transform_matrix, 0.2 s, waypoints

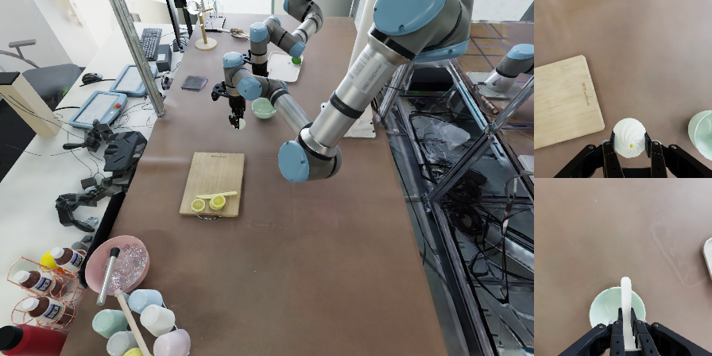R 456 -64 125, 0 0 -100, -50 -87 0, 15. L 538 187 137, 0 0 -100, -27 -96 -1, 49. Camera 375 1112 1012, 2 -58 -81, -100 -4 1
right matrix: 0.868 -0.497 -0.003 0.456 -0.497 -0.868 -0.001 -0.064 -0.002 0.002 -1.000 0.125; gripper: 0.015
left matrix: 0.963 -0.270 0.003 0.538 -0.270 -0.963 0.005 0.187 0.001 -0.005 -1.000 0.137; gripper: 0.049

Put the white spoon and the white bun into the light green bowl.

right matrix: 0.869 -0.495 -0.002 0.459 -0.495 -0.869 0.001 -0.050 -0.003 0.000 -1.000 0.127; gripper: 0.000
left matrix: 0.963 -0.270 0.005 0.536 -0.270 -0.963 0.001 0.185 0.005 -0.003 -1.000 0.138; gripper: 0.009
